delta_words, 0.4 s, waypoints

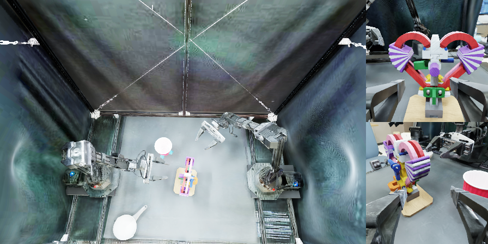R 113 1060 379, -70 9 -71, -71 1 71, 60. L -68 1080 242, 99 2 -11, -11 1 -99, 60. Camera 1240, 1 90 44, 100 -1 0

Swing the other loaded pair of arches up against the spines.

R right 6 up 7 away 4 tipaway 0 open 1 L left 14 up 9 near 9 cw 1 open 1
